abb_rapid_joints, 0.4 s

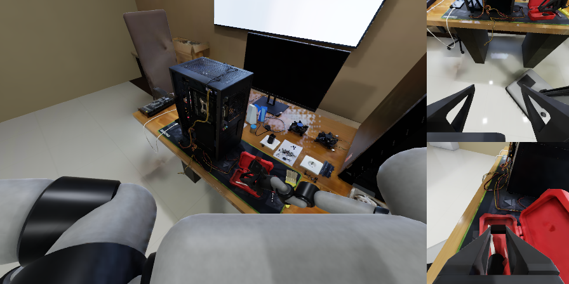R joints -2 61 -45 -115 17 0 -10, 414 -75 45, 50 70 -51, 84 -52 11, 26. L joints 23 117 -55 -105 46 -64 -6, 200 397 87, 63 -48 -61, -61 -80 0, 89. Torso joints 658. Base. Camera 62 61 634, 70 0 -72, 0 -100 0
T_ROB_R: MoveAbsJ [-1.5,61.3,-45.1,-115.3,17.0,0.1,-9.9], vmax, fine, tool0;
T_ROB_R: g_MoveTo 26.4;
T_ROB_L: MoveAbsJ [22.5,116.9,-54.6,-104.8,46.5,-64.1,-6.0], vmax, fine, tool0;
T_ROB_L: g_MoveTo 89.0;
Set_torso [658.2];
Set_base [0.0,0.0,0.0];

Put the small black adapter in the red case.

T_ROB_R: MoveAbsJ [-0.7,55.8,-44.5,-110.8,14.6,-0.1,-11.0], vmax, fine, tool0;
T_ROB_R: g_MoveTo 21.6;
T_ROB_L: g_MoveTo 90.0;
